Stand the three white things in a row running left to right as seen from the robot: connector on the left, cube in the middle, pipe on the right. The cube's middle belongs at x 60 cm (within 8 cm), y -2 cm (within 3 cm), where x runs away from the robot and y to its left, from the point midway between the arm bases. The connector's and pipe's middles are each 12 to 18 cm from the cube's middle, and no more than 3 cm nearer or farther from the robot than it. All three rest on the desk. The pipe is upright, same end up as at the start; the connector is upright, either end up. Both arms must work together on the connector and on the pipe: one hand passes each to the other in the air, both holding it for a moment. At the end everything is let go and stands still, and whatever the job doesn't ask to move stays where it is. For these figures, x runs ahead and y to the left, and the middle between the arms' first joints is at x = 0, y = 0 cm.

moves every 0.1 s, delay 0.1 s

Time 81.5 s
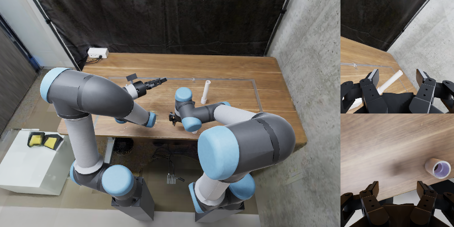C557 R515741384500600500593500463066 L492682422583509554544430444065

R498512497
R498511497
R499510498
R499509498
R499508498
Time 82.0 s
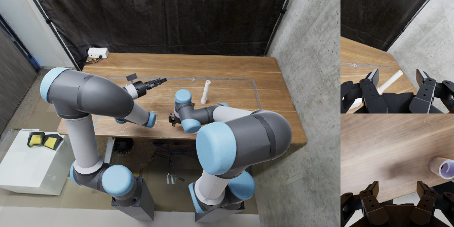C557 R515744384500600500593500463066 L492682422583509554544430444065

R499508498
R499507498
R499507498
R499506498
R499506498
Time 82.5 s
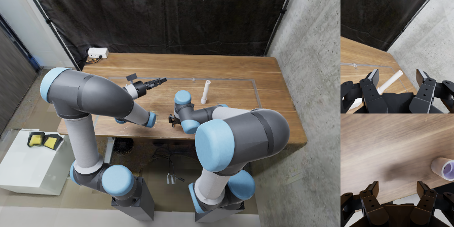C557 R515746384500600500593500463066 L492682422583509554544430444065

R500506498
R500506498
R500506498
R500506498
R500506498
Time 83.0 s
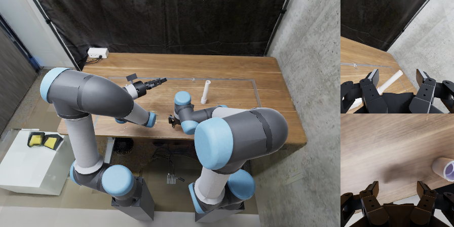C557 R515747384500600500593500463066 L492682422583509554544430444065

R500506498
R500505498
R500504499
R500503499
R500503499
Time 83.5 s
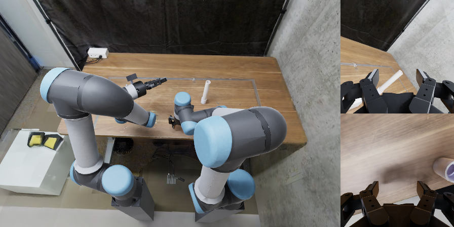C557 R515749383500600500593500463066 L492682422583509554544430444065

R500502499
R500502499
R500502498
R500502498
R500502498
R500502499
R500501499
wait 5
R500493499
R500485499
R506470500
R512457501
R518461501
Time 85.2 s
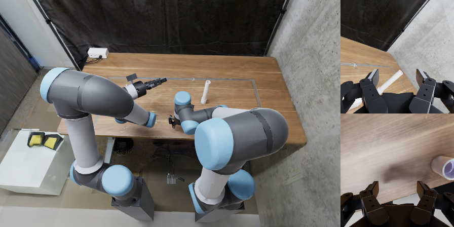C557 R515746383500600499593500463066 L492682422583509554544430444065

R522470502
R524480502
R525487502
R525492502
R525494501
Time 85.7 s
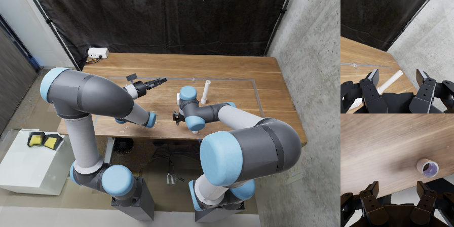C557 R521738383500600499593500463066 L492682422583509554544430444065

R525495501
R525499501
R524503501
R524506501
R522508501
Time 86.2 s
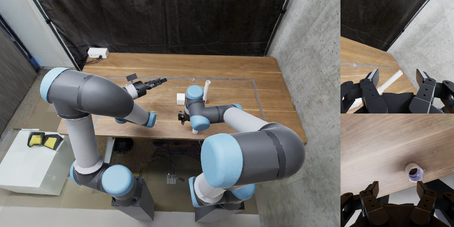C557 R528738383500600499593500463066 L492682422583509554544430444065

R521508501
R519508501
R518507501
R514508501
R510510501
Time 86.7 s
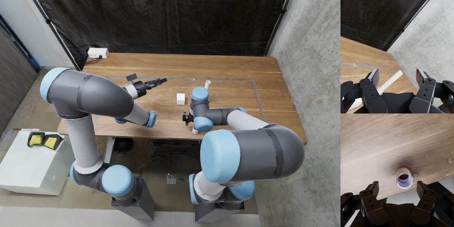C557 R534740383500600500593500463066 L492682422583509554544430444065

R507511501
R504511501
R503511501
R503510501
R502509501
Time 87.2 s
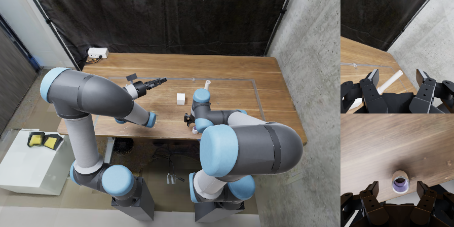C557 R536743383500600500593500463066 L492682422583509554544430444065

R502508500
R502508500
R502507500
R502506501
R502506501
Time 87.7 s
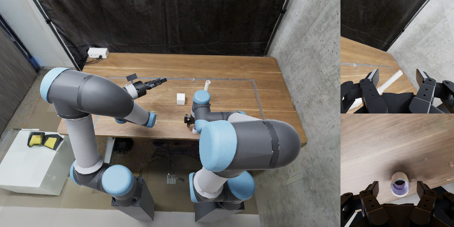C557 R536746383500600500593500463066 L492682422583509554544430444065

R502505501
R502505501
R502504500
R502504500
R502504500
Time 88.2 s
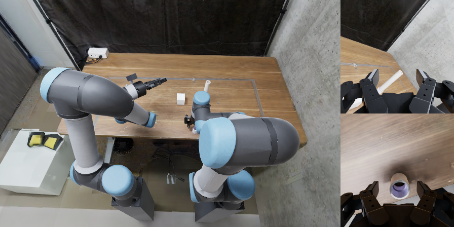C557 R537747383500600500593500463066 L492682422583509554544430444065

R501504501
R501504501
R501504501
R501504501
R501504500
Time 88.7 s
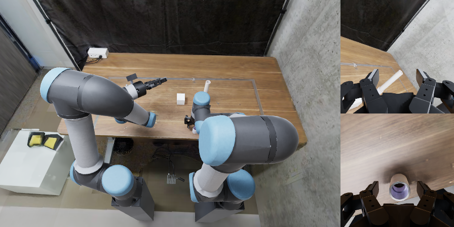C557 R537748383500600500593500463066 L492682422583509554544430444065

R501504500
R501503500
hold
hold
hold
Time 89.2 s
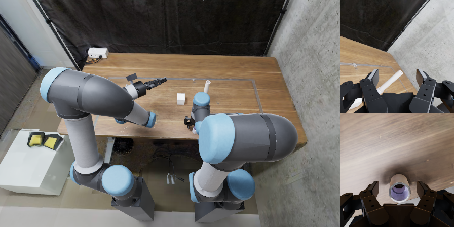C557 R537749383500600500593500463066 L492682422583509554544430444065

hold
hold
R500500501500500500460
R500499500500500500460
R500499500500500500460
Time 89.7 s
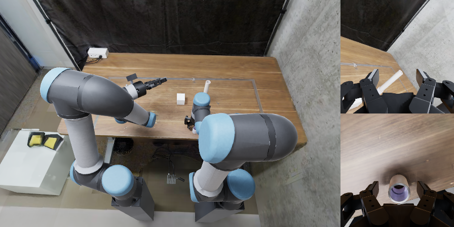C557 R537749383500600500593500463066 L492682422583509554544430444065

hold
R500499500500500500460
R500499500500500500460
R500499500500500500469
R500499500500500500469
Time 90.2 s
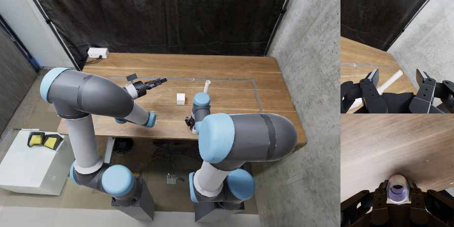C557 R537749383500600500593500463031 L492682422583509554544430444065

R500499501500500500469
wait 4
R500492501
R500484501
R497469503499500503490
R495455506497499506490
R489450512493499512490
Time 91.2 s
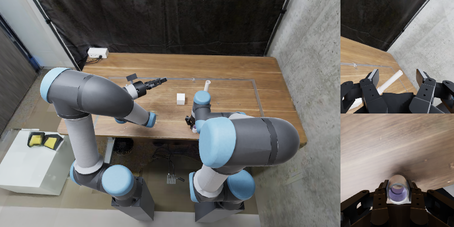C557 R537746383499600499593500463031 L492682422583509554544430444065

R485448517490498518490
R481449522487498523490
R478451525486498526490
R477452527485498528490
R476453528484498529490
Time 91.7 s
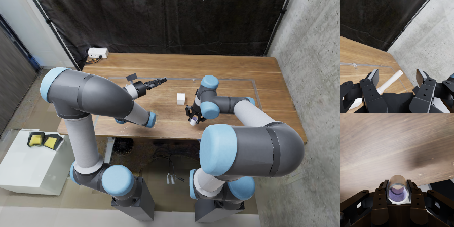C557 R532731389481598489592514464031 L492682422583509554544430444065

R476454528484498530490
R476455529484498530490
R476455529484498530490
R476455530484498530490
R476455530484497530490
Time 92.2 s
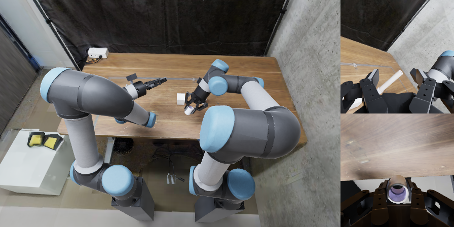C557 R525717397453584473585536462031 L492682422583509554544430444065

R477455530483497530490
R477455530483498530490
R477455530483498530490
R477455530483498530490
R477455531484498530490
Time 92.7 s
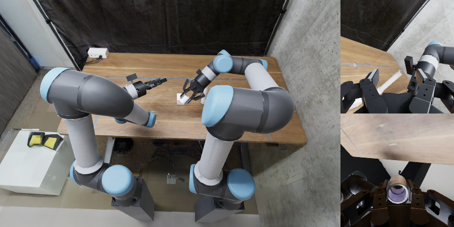C557 R518703406431560459572554457031 L492682422583509554544430444065

R477455531484498530490
R477455531484498530490
R479463528485498526490
R482472525487498522490
R484480521490499517490
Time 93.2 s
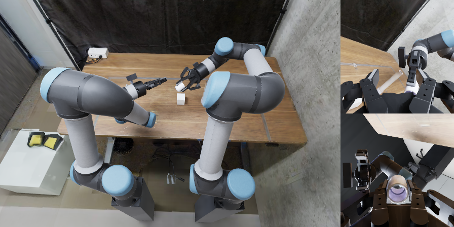C557 R512689415418529450555566449031 L492682422583509554544430444065

R486487518491499514490
R487490515493499512490
R490494511495499509490
R491497510495499508490
R491499510496499507490
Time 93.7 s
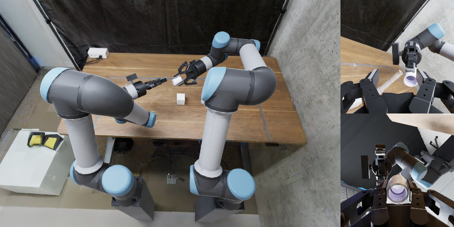C557 R508684420416512447545569444031 L492682422583509554544430444065

R491500510496499506490
R491501510496499506490
R492502509496499506490
R492502508496499506490
R493502507497500505490
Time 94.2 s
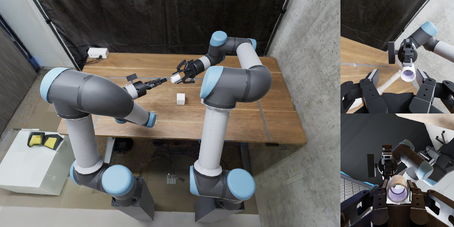C557 R506683423416505446541570442031 L492682422583509554544430444065

R493502507497500505490
R494502506497500504490
R494502505497499504490
R494502505497499503490
R495502504498499503490
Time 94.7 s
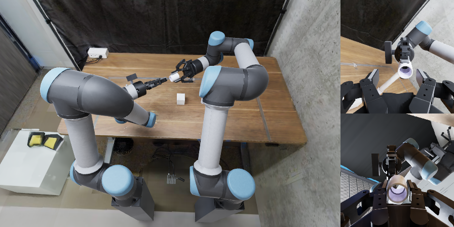C557 R505683425416499446538570440031 L492682422583509554544430444065

R495502503
R496503503
R496503503498500502490
R496503503
R496503503
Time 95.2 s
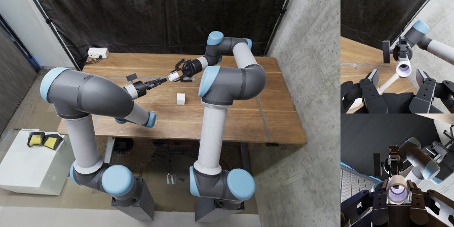C557 R504683426416496446536571439031 L492682422583509554544430444065

R496503503498500502490
R495503503
R495502503498499503490
R495502503498499503490
R495502503498499503490
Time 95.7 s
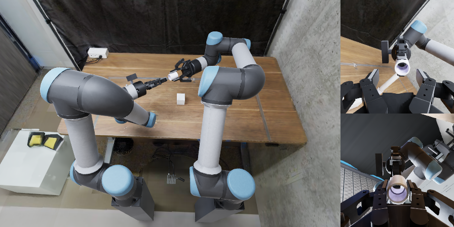C557 R503683427416494446535570438031 L492682422583509554544430444065

R496503503
R497503502
R497503501
R498503501
R498503500
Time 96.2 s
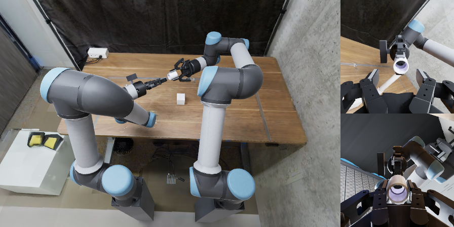C557 R503683428416492446533571437031 L492682422583509554544430444065

R498503500
R499502500
R499502500
R499502500
R499502499
R499502499
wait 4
L505500503
L510500505
L514500507
L516500509
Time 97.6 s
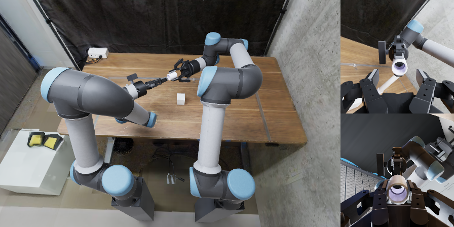C557 R502684428417491446533570437031 L493682422583509554544430444065

L516500509
L515500509
L514500508
L512500508
L511500507
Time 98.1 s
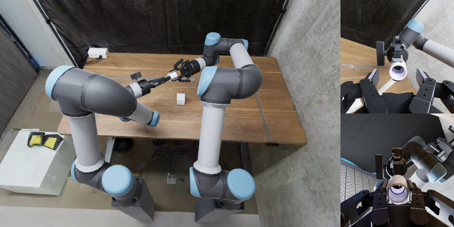C557 R502684428417491446533570437031 L498682424583509554544430444065

L510501507
L509501506
L509501505
L508501505
L507500504
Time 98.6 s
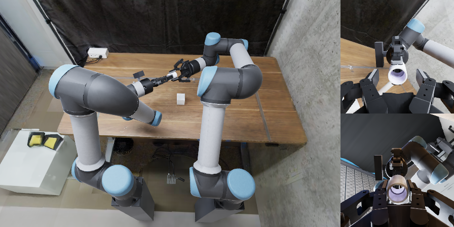C557 R502684428417491446534570437031 L501682426583509554544430444065

L506500504
L506500504
L505500503
L505501503
L504501503
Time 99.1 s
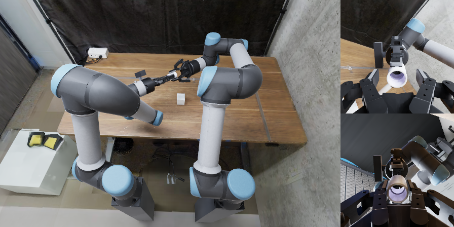C557 R502684428417491446534570437031 L502682427583509554544430444065

L504501503
L504501503
L504501503
L504501503
L504501503
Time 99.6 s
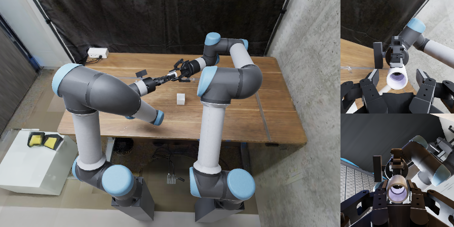C557 R502684428417491446534570437031 L503682428583509554544430444065

L504501503
L504500503
L504500502
L503500502
L502501501
